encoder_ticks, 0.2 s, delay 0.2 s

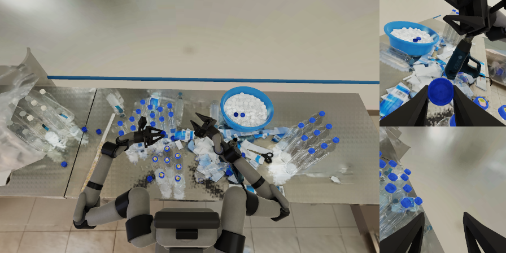R joints -8 53 -16 -142 3 9 -12, 492 -34 331, 70 71 2, 48 -49 73, 44. L joints 5 61 17 -132 66 34 -54, 436 128 269, 25 -95 -17, -92 -29 27, 28. Camera -90 3 1229, 51 -1 -86, 1 -100 2
1957,2649,1864,430,2079,2156,1915,44,2107,2737,2244,545,2797,2433,1439,28

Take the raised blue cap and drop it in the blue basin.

2014,2578,1806,477,1988,1991,1967,45,2038,2680,2184,547,2837,2455,1488,17
